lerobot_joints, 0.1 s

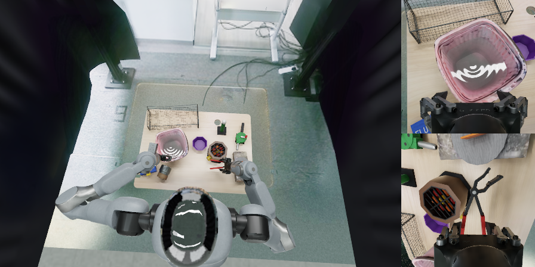R joints -80 57 18 127 137 21 76, 323 -133 145, 27 39 -88, -95 -1 -30, 48. L joints 63 -24 3 -129 -109 41 -60, 362 223 163, 38 -10 -92, -17 -98 4, 98. Camera 13 -20 1427, 37 1 -93, 5 -100 1
{"right_j1.pos": -79.8, "right_j2.pos": 57.0, "right_j3.pos": 17.8, "right_j4.pos": 126.6, "right_j5.pos": 137.3, "right_j6.pos": 21.2, "right_j7.pos": 76.3, "right_grip.pos": 47, "left_j1.pos": 63.3, "left_j2.pos": -24.0, "left_j3.pos": 3.4, "left_j4.pos": -128.6, "left_j5.pos": -108.7, "left_j6.pos": 40.8, "left_j7.pos": -59.6, "left_grip.pos": 97}

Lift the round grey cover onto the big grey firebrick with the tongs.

{"right_j1.pos": -69.8, "right_j2.pos": 53.2, "right_j3.pos": 2.6, "right_j4.pos": 121.6, "right_j5.pos": 135.2, "right_j6.pos": 21.4, "right_j7.pos": 79.6, "right_grip.pos": 46, "left_j1.pos": 47.9, "left_j2.pos": -25.0, "left_j3.pos": 19.8, "left_j4.pos": -128.0, "left_j5.pos": -119.8, "left_j6.pos": 41.6, "left_j7.pos": -71.0, "left_grip.pos": 95}
